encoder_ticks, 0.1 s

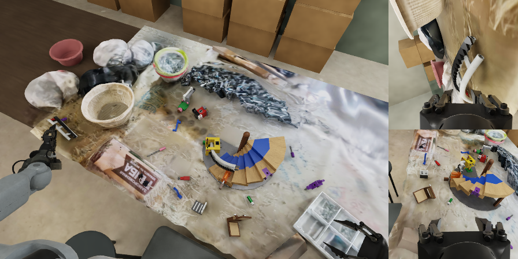R joints -2 -13 -31 102 48 2 -71, 390 -343 249, 28 65 -71, 96 -14 24, 69. L joints 115 -20 -47 -80 14 22 -22, 365 794 38, 77 57 -29, -40 7 -91, 37. Camera 135 -39 949, 47 23 -85, 44 -90 0
2022,1898,1700,3209,2593,2076,1235,69,3360,1815,1516,1138,2207,2298,1799,37

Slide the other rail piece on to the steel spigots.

2022,1898,1700,3209,2593,2076,1235,69,3294,1829,1576,1177,2201,2285,1799,37
